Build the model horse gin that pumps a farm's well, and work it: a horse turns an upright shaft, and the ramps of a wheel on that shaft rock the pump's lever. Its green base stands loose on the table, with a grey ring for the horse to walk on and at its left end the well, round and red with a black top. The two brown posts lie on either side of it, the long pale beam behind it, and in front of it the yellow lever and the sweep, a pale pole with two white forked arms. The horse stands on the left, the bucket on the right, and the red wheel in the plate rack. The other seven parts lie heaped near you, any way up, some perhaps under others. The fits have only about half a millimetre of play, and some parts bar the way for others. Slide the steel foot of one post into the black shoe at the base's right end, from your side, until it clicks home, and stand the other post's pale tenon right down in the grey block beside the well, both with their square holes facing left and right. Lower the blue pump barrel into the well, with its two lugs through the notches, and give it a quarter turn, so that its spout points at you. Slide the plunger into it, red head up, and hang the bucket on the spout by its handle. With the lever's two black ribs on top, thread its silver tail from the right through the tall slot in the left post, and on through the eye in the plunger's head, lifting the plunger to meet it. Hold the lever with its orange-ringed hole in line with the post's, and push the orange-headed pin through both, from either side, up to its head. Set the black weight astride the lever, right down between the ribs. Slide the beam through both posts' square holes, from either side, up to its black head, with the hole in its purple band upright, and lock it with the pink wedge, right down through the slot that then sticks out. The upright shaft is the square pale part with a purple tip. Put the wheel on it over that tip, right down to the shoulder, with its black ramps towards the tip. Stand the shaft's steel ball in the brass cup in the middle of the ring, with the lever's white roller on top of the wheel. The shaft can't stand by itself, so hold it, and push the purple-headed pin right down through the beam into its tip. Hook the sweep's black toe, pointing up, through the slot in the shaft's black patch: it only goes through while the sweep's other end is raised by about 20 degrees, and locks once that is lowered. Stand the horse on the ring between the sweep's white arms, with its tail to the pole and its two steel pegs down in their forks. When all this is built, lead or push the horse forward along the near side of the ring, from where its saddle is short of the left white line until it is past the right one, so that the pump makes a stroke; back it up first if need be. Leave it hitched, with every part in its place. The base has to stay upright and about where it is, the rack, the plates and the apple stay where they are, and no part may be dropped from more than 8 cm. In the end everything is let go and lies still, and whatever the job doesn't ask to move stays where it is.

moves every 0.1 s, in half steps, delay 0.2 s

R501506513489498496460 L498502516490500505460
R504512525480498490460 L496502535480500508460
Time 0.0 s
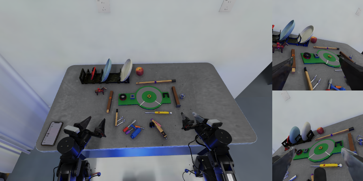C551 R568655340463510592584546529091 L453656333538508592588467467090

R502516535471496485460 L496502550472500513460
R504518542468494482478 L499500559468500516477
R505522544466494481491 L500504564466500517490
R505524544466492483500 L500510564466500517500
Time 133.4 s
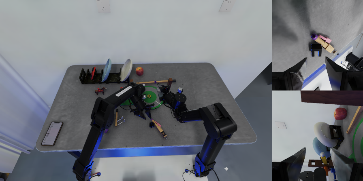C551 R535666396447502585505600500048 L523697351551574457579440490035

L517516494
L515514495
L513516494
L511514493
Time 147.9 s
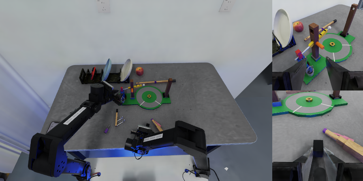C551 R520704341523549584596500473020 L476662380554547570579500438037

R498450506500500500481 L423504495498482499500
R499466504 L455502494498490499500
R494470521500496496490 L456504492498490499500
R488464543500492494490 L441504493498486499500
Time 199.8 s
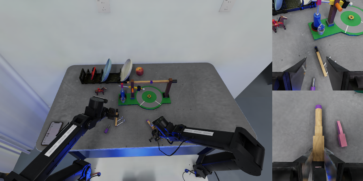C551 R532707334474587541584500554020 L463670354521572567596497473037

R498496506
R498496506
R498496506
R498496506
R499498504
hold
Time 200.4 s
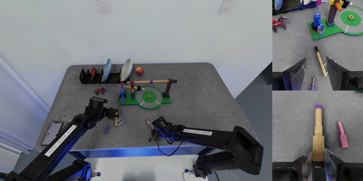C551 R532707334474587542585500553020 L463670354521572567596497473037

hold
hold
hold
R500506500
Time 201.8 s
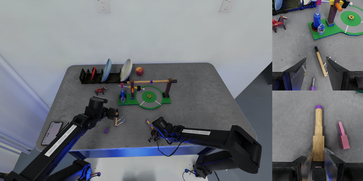C551 R532708335474586543585499553030 L463670354521572567596497473037

hold
hold
R508474490497502501500
R515450478497504503500
R515458482493518506500
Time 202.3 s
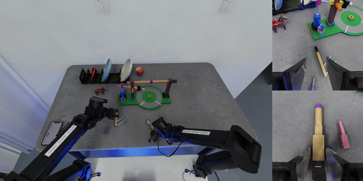C551 R532707334474586543585499552030 L463670354521572567596497473037

R515482488488532508500
R514494497488540510500
R510494502489542513500
R509494505489542513500
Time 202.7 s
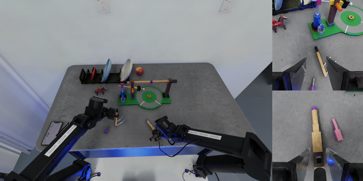C551 R534701332475587543592508538030 L463670354521572567596497473037

R511492506489542513500
R511494506489544513500
R511494504489544513500
R513494505490544511500
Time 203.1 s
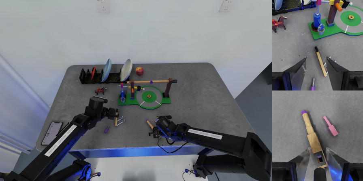C551 R535699333478588543597519512030 L463670354521572567596497473037

R513494505490542511500
R513496505490542511500
R513496505489544513500
R513494505489544513500
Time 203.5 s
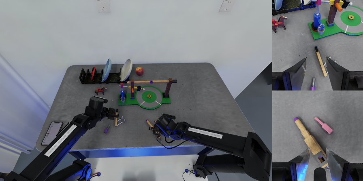C551 R536698334481589542595527486030 L463670354521572567596497473037

R511494504488544510500
R511496504488542510500
R514496503488542510500
R512496502489542513500
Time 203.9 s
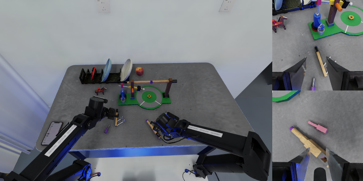C551 R537697335484590540585534459030 L463670354521572567596497473037

R511496500487542512500
R511496500487542512500
R513496500487542512500
R513496500487542512500
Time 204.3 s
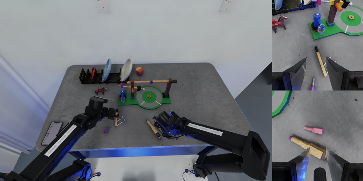C551 R538695336486591538567537436030 L463670354521572567596497473037

R511496500487542512500
R511496500487542512500
R511496500487542512500
R511496500487542512500
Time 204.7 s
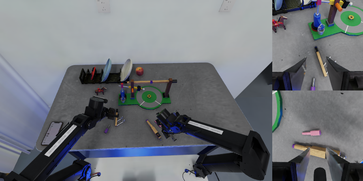C551 R539694337486592536544538419030 L463670354521572567596497473037

R511496498485540512500
R511496498485540512500
R511498498485542512500
R511498498485542512500
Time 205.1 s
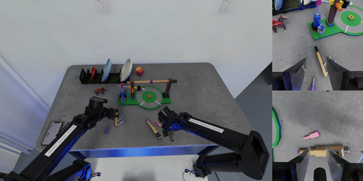C551 R540693338486594533518535408030 L463670354521572567596497473037

R511496498487542512500
R511496498487542512500
R511496498485542512500
R511496498485540512500
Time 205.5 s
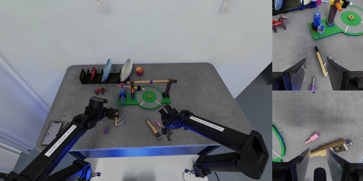C551 R541692339486594530490529405030 L463670354521572567596497473037

R512498496485540512500
R512498496485542512500
R510496497484542513500
R510496497484542513500
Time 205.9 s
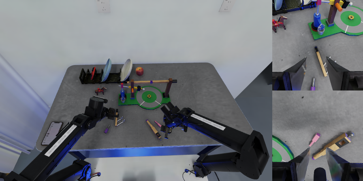C551 R543690340484595527464520409030 L463670354521572567596497473037

R510496495485540512500
R510498495485540512500
R510498495484542513500
R505510498488530508500
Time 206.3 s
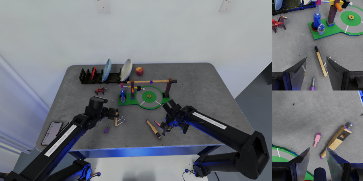C551 R544689341482595525440510421030 L463670354521572567596497473037

R501520498492516504500
R499526497493508502500
R499522497495504502500
R499518497
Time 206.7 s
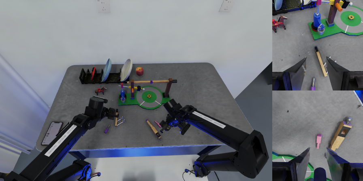C551 R544691342481595524429504430030 L463670354521572567596497473037

R499518497496504500500
R499518497496504500500
R501518498
R501512496
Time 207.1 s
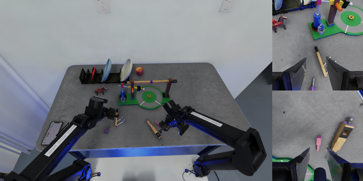C551 R544694343480595524428502431030 L463670354521572567596497473037

R502506494
R503504492
R503504492
R503504492
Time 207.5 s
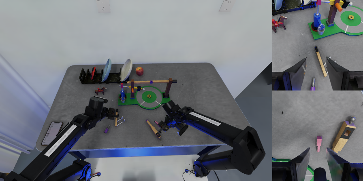C551 R544695343480595524427502431030 L463670354521572567596497473037

R503504492
R503504492
R502502494
R501502496
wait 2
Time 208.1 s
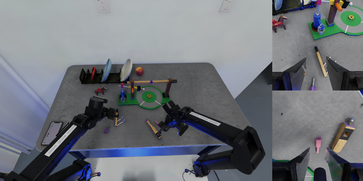C551 R544696343480595523427501431030 L463670354521572567596497473037

hold
R528500489 L516498497499512504490
R556502476 L532498495497522508490
R545500482 L529498496498518506494
R544500480 L529498496500520506500
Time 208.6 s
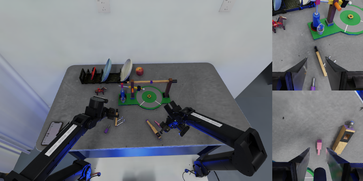C551 R549696341481595523426501433030 L466669354523573565595499467028

R555498478 L534498495499524508500
R568500472 L540498496498528510500
R569500470 L547500494498530512500
R568500467 L550500493498534512500
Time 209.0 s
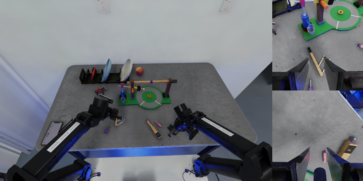C551 R560696336481595523426501433030 L472669353528574561589503455028

R552500474501494498500 L541500494498528510500
R525500486501494498500 L545502493498530510500
R506500496 L554502492498536512500
L563504491497542514500
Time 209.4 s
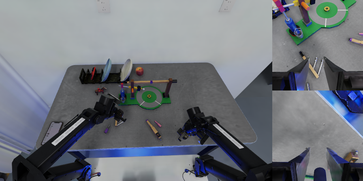C551 R569696332481596522426501433030 L480670352533577554579509439028

L563506491497542514500
L561508491497542514500
L561508491497542514500
L562510489496544516500
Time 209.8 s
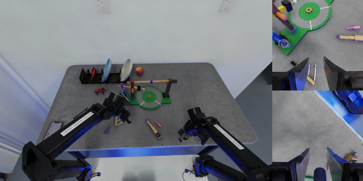C551 R569696331481596522427501432030 L492671351539581544560514421028

L562512489496544516500
L560516488496544516500
L557514489497542514500
L557518489495542513500
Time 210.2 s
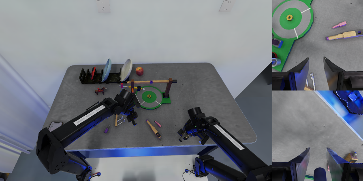C551 R569696331481595523427501432030 L504673350540586532536517408028

L556518487494544515500
L554522486494544515500
L552522485494544515500
L550526486494544515500
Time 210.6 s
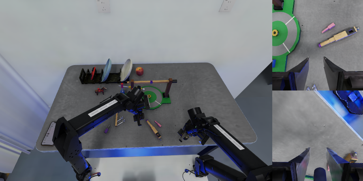C551 R569696331481595523427501432030 L514676349539590520509518402028

L550526486494544515500
L548528486494544515500
L546530485494542515500
L542534484494542517500
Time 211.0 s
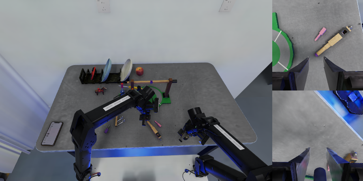C551 R569696331481595523427501432030 L524680348534594509481516403028

L540536483492544516500
L536538483492544516500
L532538484492542516500
L519526484493528512500
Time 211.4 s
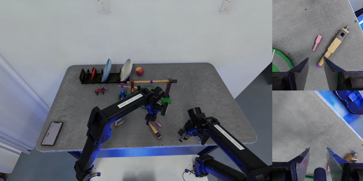C551 R569696331481595523427501432030 L533686348526597500456512411028

L513524483494524511500
L512524490494524511500
L512530490493524512500
L505526487494520511500
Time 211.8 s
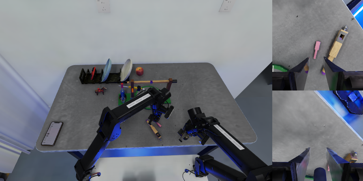C551 R569696331481595523427501432030 L538690347521598495441509420028

L500520487494516511500
L503518491495514509500
L502522490495514509500
L500524487495514509500
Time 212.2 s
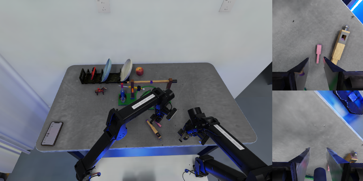C551 R569696331481595523427501432030 L540692347517598493433506426028

L502522488495514509500
L500518489495512509500
L492514488495508509500
L489510490495504507500
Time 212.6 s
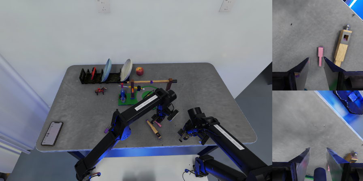C551 R569696331481595523427501432030 L542695347514599491427504432028

L493508491496502505500
L495508492
L495508492
L496508492
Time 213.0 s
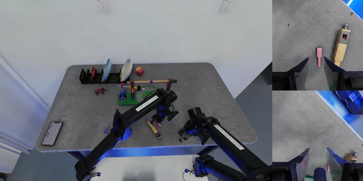C551 R569696331481595523427501432030 L542695346512599491426502432028

L498506495
L500504496
hold
hold
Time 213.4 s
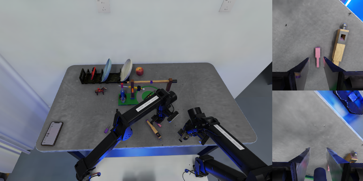C551 R569696331481595523427501432030 L541696345510599489426500433028

hold
hold
L503520497
L504536495
L509528499500500496500
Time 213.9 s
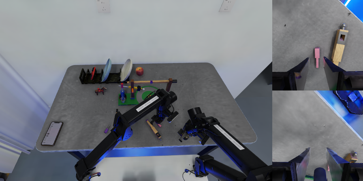C551 R569696331481595523427501432030 L541698345509599488426499433028

L512518502502500494500
L508516501
L506518500
L506516500
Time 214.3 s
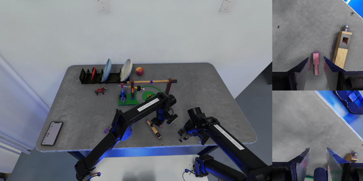C551 R569696331481595523427501432030 L541704344510599488426499433028

L506508502
L506506502
L504510501
L504512501
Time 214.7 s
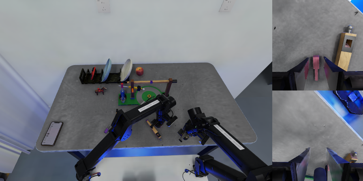C551 R569696331481595523427501432030 L542707344510599488425500433028

L504510501
L504504501
hold
hold
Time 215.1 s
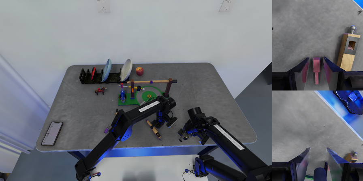C551 R569696331481595523427501432030 L542709343511599488425500434028

hold
hold
hold
hold
hold
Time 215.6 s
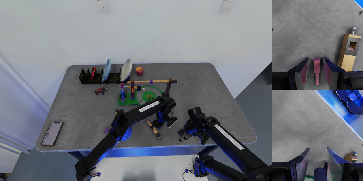C551 R569696331481595523427501432030 L543709343511599488425500433028

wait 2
L499500502500500500472
L499500502500500500472
L500500500500500500486
L500500500500500500489
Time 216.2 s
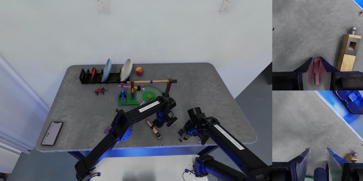C551 R569696331481595523427501432030 L543709343511599488426501433012

L499500502500500500489
L499500502500500500489
R491496507505492493500 L500474500499498497490
R480492514508484484500 L500448500
R470484523513478477500 L489444500493494485490
R468482529516476474500 L477458500488488474490
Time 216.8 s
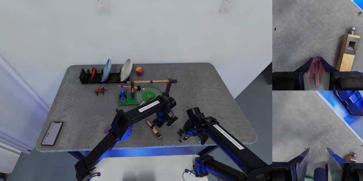C551 R567696332484596523432506427030 L543704344512599489426502433011

R467482531518474475500 L476470513485484467490
R467482531519474473500 L485468518487484461490
R465480530517472472500 L486468514487484461490
R465480530517472472500 L486464514487484461490
